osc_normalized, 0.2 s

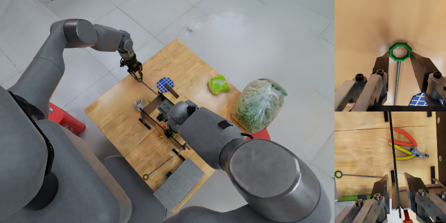R 356 1 244, -1 18 -98, 100 7 0, 24. L 502 426 12, 2 -26 -97, 100 8 0, 28. Camera 171 -177 1111, 26 28 -93, 73 -68 0

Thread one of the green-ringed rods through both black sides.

[0.000, -0.108, 0.041, 0.000, 0.000, 0.000, 0.43, 0.008, -0.009, 0.005, -0.007, -0.005, -0.002, 1.00]
